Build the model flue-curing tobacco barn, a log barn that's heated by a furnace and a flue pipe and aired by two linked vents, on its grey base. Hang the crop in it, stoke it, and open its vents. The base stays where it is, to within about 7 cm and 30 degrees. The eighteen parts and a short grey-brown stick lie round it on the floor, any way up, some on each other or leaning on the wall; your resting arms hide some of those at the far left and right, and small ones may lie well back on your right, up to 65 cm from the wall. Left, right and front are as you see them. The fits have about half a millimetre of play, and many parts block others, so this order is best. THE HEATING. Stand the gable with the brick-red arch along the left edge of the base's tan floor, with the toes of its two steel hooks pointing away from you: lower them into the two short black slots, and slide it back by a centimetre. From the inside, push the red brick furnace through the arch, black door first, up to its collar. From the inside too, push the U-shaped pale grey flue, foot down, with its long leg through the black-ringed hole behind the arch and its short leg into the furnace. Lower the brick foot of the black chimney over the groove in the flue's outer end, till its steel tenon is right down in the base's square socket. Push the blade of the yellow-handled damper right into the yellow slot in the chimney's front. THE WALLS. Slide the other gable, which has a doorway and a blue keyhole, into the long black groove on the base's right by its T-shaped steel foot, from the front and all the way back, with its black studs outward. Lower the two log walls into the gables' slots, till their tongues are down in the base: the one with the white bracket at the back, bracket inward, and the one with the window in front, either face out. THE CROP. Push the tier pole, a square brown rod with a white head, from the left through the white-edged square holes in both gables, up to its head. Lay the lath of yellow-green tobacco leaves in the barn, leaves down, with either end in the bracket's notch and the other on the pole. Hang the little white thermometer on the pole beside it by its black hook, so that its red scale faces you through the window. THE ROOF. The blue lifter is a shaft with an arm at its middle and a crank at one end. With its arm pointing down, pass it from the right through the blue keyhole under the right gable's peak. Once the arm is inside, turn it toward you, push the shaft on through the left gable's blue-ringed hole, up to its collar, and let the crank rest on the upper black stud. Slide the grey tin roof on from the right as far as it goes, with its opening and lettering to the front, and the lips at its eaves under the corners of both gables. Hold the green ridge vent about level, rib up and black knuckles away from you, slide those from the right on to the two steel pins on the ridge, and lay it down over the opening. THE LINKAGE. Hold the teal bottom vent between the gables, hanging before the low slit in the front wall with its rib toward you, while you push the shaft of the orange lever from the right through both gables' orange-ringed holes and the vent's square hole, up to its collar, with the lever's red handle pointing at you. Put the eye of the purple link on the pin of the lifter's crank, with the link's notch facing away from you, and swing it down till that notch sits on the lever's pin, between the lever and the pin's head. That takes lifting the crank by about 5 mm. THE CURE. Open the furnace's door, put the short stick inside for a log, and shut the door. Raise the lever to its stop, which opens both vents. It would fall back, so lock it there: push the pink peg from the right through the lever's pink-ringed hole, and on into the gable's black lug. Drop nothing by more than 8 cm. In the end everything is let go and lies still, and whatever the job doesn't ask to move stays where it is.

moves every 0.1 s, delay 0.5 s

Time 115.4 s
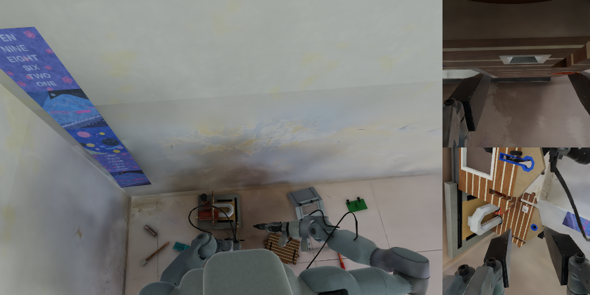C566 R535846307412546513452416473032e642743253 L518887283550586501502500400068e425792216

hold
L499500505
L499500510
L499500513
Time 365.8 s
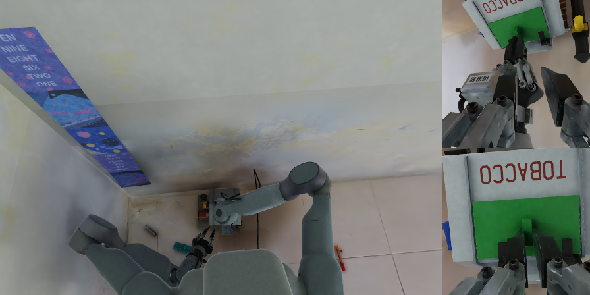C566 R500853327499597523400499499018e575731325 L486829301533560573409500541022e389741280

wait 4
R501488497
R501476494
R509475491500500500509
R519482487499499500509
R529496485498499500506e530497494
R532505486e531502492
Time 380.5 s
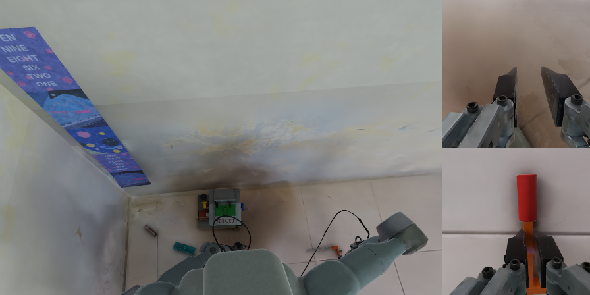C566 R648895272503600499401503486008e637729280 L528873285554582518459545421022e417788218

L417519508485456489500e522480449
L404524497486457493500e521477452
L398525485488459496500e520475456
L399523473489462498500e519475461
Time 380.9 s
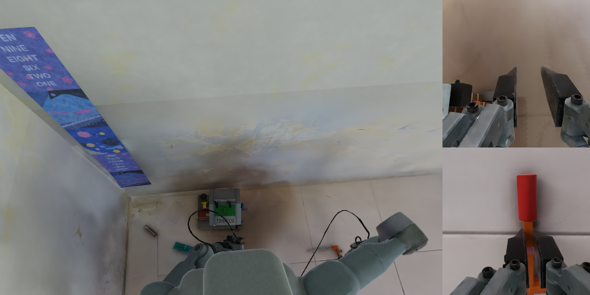C566 R648895272503600499401503486008e637729280 L520870295561571534521527406022e425786199

L406520466490468500500e516476468
L420515465492474501500e513479475
L439510470495481502500e509484482
L464506480497489501500e506490489
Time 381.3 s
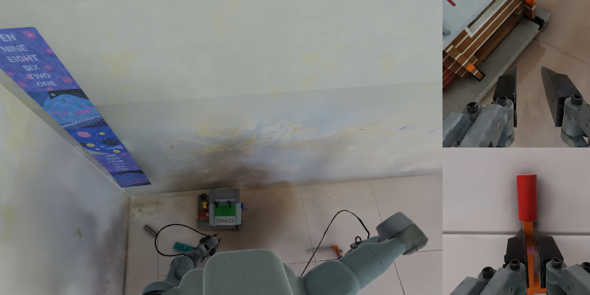C566 R648895272503600499401503486008e637729280 L484877297543572555576504435022e433778180

L487502492499496500500e502496496
L498500499
hold
hold
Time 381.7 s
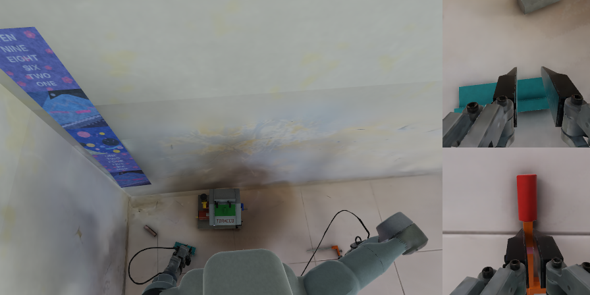C566 R648895272503600499401503486008e637729280 L451884285520578559595499469022e439770169

hold
L500500499500500500509
L500500499500500500509
L500500500500500500506
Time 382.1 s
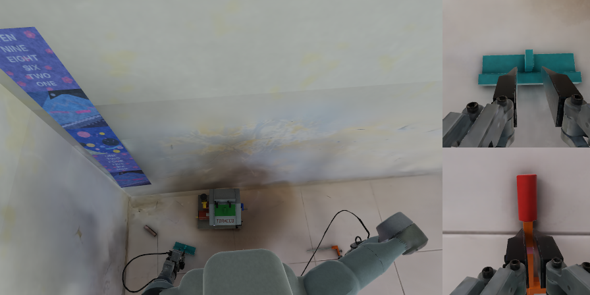C566 R648895272503600499401503486008e637729280 L447884283518579559596499472022e440768167

hold
hold
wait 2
L502507505
L504512508
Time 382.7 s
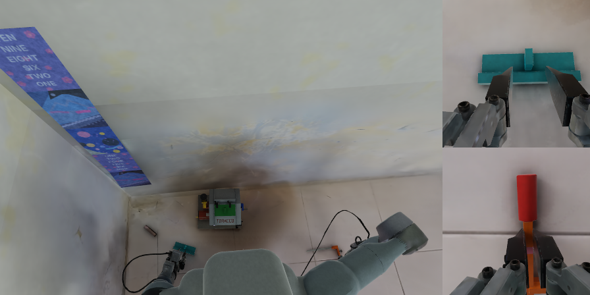C566 R648895272503600499401503486008e637729280 L447884282518579559596499472030e440769167

L504510508
L503508507e486505509
L502508507e482504509
L502508506
L503504503
L501504503
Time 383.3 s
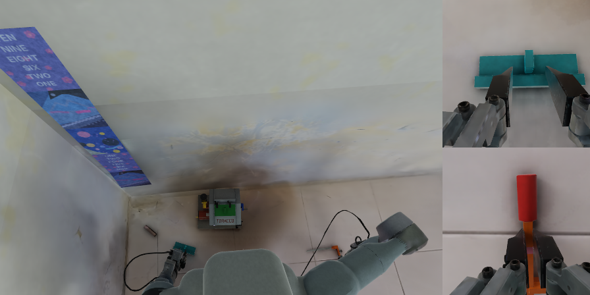C566 R648895272503600499401503486008e637729280 L448887284518579559596499472030e439771170

L502505505e492503506
L502506506e490504508
L502505506
L502503503
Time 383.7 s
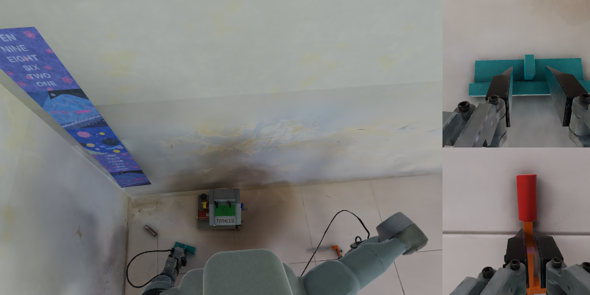C566 R648895272503600499401503486008e637729280 L449890286518579559596499472030e435772172

L500501502500500500471
L500500501500500500471
L500500501500500500481
L500500501500500500494
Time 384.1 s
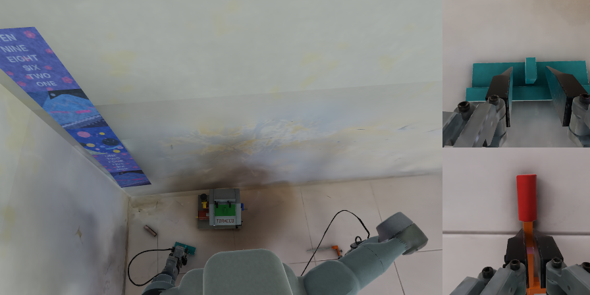C566 R648895272503600499401503486008e637729280 L449892288518579559596499472030e433773174

L500500501500500500494
L501500501500500500494
hold
hold
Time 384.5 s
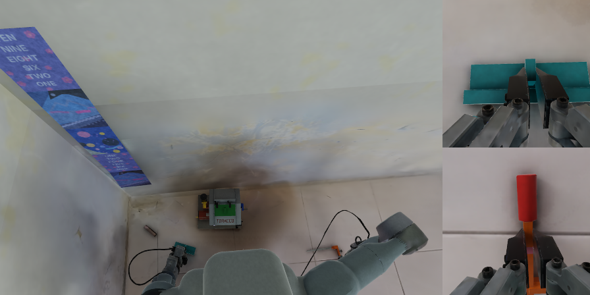C566 R648895272503600499401503486008e638728280 L449893288518579559596499472008e433773174

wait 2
R500486500 L500486500
R500472500 L500473500
R486473505499501500493 L502472502501504503494
R470480511497502501493 L505479503501508506494
R463484515498501502493 L508483503501509506494
R464490514498501502493 L509490503502510506494
R462495511496501502493 L508496502502510506494
R460497514496501501493 L509499502501510506494
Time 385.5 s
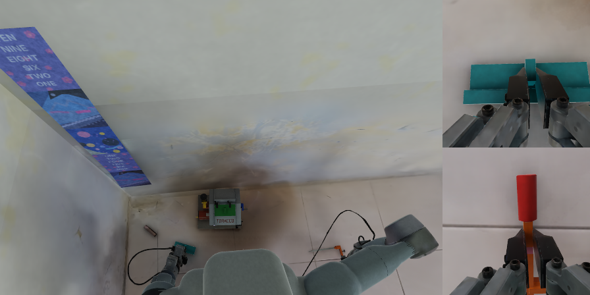C566 R649887271505600498401505487008e640722277 L450886288517579558595501470008e431771173

R471498512 L506498504501507504494
R471498510498500501493 L506498504501507504494
R468498510497501501493 L506499503502509506494
R458498515497501502493 L508498505502510507494
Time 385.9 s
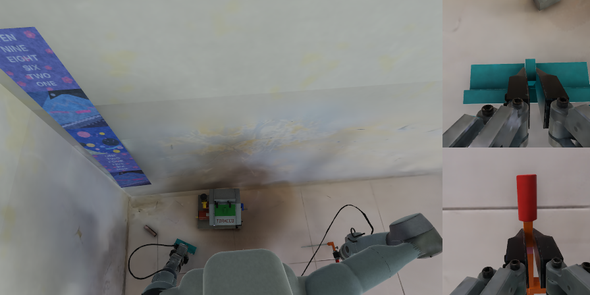C566 R635883276504600493401503489008e640717278 L453882289518580557590510457008e427769173

R472498509 L507498503501507505494
R472498509497500501493 L507498504501507504494
R468498509496501500493 L507499503501509506494
R459497516497501502493 L508498504502510506494
